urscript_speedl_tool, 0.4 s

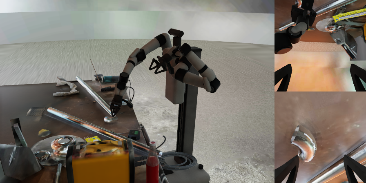R -157 734 1583, -27 96 -7, -4 -8 -100, 69. L 101 436 1581, -74 63 -25, 33 1 -95, 89. Camera 816, 0 34 94, 100 0 0

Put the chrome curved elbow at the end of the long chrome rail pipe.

speedl(in_tool([-0.020, -0.022, 0.005, 0.06, -0.09, -0.20]), a=5) # right
rq_move(58) # right
speedl(in_tool([0.000, 0.000, 0.000, 0.00, 0.00, 0.00]), a=5) # left
rq_move(3) # left
